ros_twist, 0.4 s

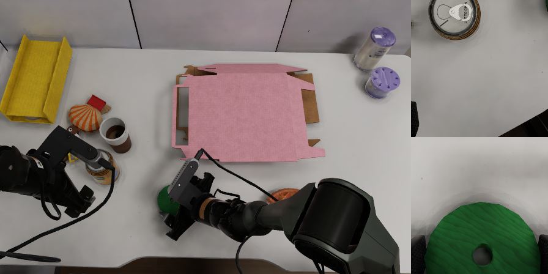R 220 73 19, 35 60 -72, 87 -49 1, 76. L 200 257 201, 17 -12 -98, -55 -83 0, 95. Camera 10 5 863, 40 -1 -91, 0 -100 1

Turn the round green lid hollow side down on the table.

right_twist: {linear: {x: -0.001, y: 0.001, z: -0.002}, angular: {x: 0.00, y: 0.00, z: 0.00}}
right_gripper: {position: 0.096}
left_twist: {linear: {x: 0.000, y: 0.000, z: 0.000}, angular: {x: 0.00, y: 0.00, z: 0.00}}
left_gripper: {position: 0.096}
